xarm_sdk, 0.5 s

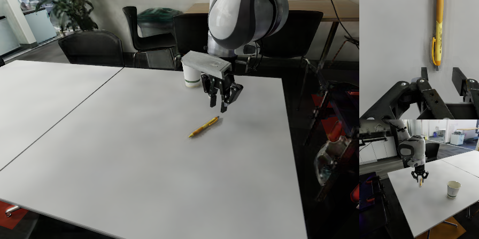R 509 -53 56, 3 5 -100, 83 -55 -1, 40. Camera 460 494 427, 25 -75 -61, -96 -26 -7
arm.set_servo_cartesian([508.7, -53.2, 55.6, -179.6, -3.4, 56.4])
arm.set_gripper_position(384)

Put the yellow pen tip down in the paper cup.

arm.set_servo_cartesian([518.6, -41.0, 39.6, -179.8, -3.8, 54.8])
